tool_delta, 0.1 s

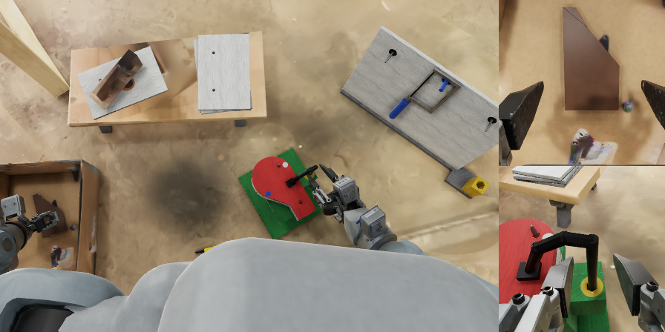R 154 1020 192, -44 53 73, 87 4 49, 37. L -524 1121 89, -11 95 29, 94 1 33, 83. Camera 1190, 0 98 20, 100 0 0

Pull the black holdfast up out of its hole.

R499499500500500499463 L500500500500500500501
